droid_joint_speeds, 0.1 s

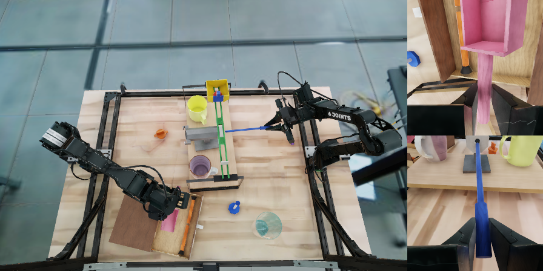R joints -68 74 24 -19 -59 -66, 142 -250 102, -13 88 -46, 99 15 0, 13. L joints -31 96 62 -36 -14 79, -138 127 99, 6 -42 -91, 29 87 -39, 14. Camera -304 5 1036, 40 1 -92, -1 -100 -2

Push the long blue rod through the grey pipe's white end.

[0.00, 0.00, 0.00, 0.00, 0.00, 0.00, 1.00, 0.01, -0.01, -0.01, -0.03, 0.01, 0.02, 1.00]
